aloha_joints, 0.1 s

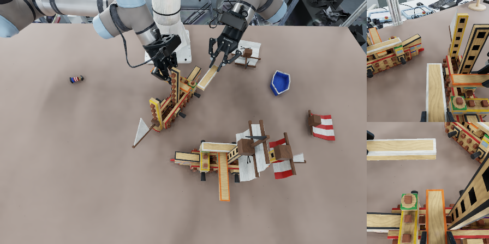R joints 16 -58 104 -65 86 26, 346 16 139, 30 41 -86, 81 -59 0, 31. L joints -10 -91 -125 -132 -64 -42, 332 186 196, 56 -41 -72, -58 -81 0, 31. Camera 803 7 704, -42 7 -91, 6 100 5
[-0.172, -1.583, -2.175, -2.300, -1.122, -0.731, 0.35, 0.278, -1.012, 1.819, -1.138, 1.509, 0.458, 0.35]

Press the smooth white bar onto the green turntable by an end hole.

[-0.172, -1.583, -2.175, -2.300, -1.122, -0.731, 0.00, 0.276, -1.011, 1.806, -1.125, 1.507, 0.459, 0.00]
